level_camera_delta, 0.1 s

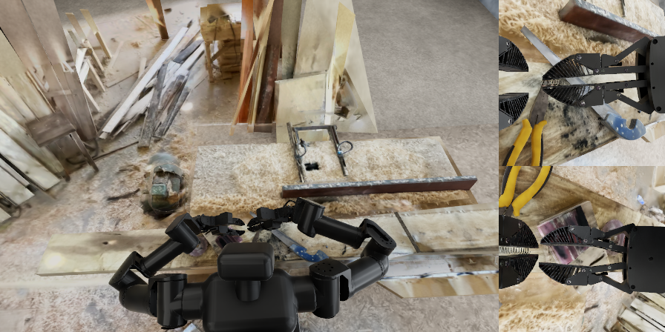R -26 1216 488, -71 71 3, -11 -16 98, 7. L -69 1233 490, 70 70 16, 6 18 -98, 25. Camera 1317, -2 83 56, 100 3 0

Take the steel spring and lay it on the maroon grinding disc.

R493499500500502501493 L502500501500500500501
